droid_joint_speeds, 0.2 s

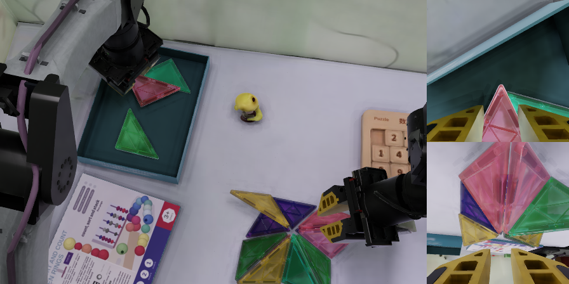R joints -2 93 57 -63 -36 71, 235 -142 81, -11 59 -80, -98 -22 -2, 16. L joints -7 134 110 -65 0 -63, 453 176 27, 3 0 -100, 83 -56 2, 27. Camera 56 -2 817, 35 4 -94, 11 -99 0

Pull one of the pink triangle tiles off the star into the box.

[-0.01, 0.01, 0.01, 0.00, 0.00, -0.02, 0.82, 0.00, 0.00, -0.01, 0.03, 0.00, 0.00, 0.86]
